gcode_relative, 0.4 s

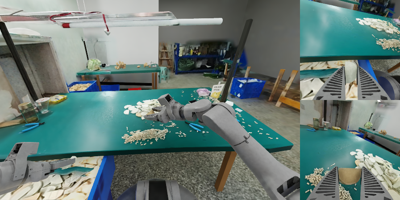R 376 33 141, 66 62 -41, 74 -64 23, 68. L 140 408 40, 74 -23 -64, -12 -97 21, 35. Base. Camera -241 22 521, 90 1 -43, 0 -100 -3

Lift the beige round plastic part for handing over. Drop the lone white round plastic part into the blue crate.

T1 G91 G1 X-25.7 Y32.9 Z12.3 A0.1 B-6.7 C9.6 S64.7
T2 G91 G1 X-18.2 Y4.2 Z-62.7 A-0.8 B0.4 C1.9 S31.3
